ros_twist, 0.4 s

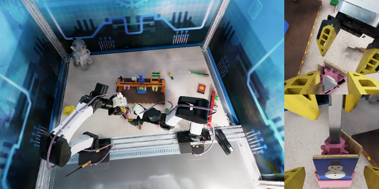R 162 67 78, 41 86 -30, 90 -43 0, 68. L 177 104 143, 3 -71 -70, -100 -7 2, 30. Camera -185 9 982, 46 -2 -89, -9 -100 -2

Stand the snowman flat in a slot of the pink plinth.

right_twist: {linear: {x: 0.006, y: 0.016, z: -0.014}, angular: {x: -0.01, y: 0.01, z: 0.02}}
right_gripper: {position: 0.067}
left_twist: {linear: {x: 0.000, y: 0.000, z: 0.000}, angular: {x: 0.01, y: -0.01, z: -0.01}}
left_gripper: {position: 0.030}
